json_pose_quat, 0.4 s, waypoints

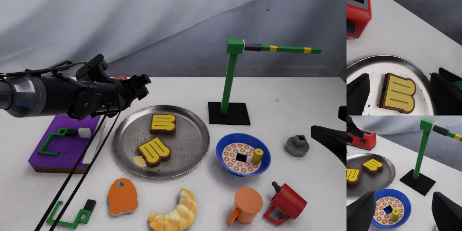R 267 -252 240, 81 47 -35, 53 -84 10, 60. L 484 98 126, 74 -30 -60, 10 -84 54, 64. Camera 17 -5 497, 73 0 -68, -1 -100 -1
{"right": {"position": [0.267, -0.252, 0.240], "rotation": [0.120, -0.782, -0.256, -0.556], "gripper": 0.060}, "left": {"position": [0.484, 0.098, 0.126], "rotation": [0.237, 0.882, 0.157, 0.377], "gripper": 0.064}}

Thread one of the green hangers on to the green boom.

{"right": {"position": [0.266, -0.251, 0.242], "rotation": [0.122, -0.779, -0.247, -0.564], "gripper": 0.062}, "left": {"position": [0.375, 0.182, 0.102], "rotation": [0.156, 0.884, 0.388, 0.210]}}
